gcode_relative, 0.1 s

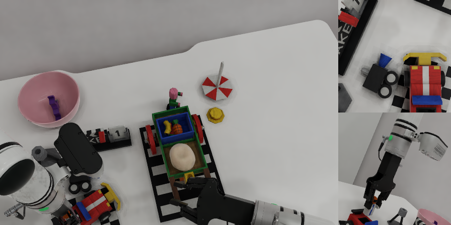R 267 8 155, 53 84 -11, 78 -43 45, 28. L 300 225 98, 2 0 -100, -92 -38 -2, 31. Camera 111 68 804, 45 -11 -89, -25 -97 0

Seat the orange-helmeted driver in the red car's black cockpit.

T2 G91 G1 X1.2 Y-0.1 Z-2.1 A-0.1 B0.0 C0.2 S0.0
